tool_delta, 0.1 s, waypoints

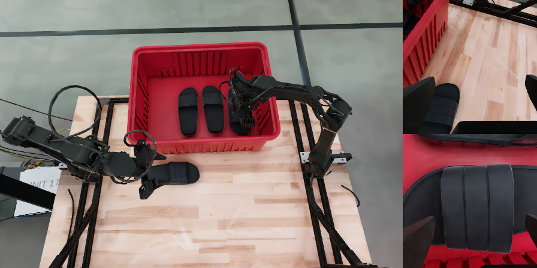R 168 946 550, -13 98 16, -2 -16 99, 78. L -121 755 234, 81 58 12, 26 -16 -95, 80. Camera 1033, -1 90 43, 100 1 0

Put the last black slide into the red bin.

R501501491500499500501 L500500500500500500501
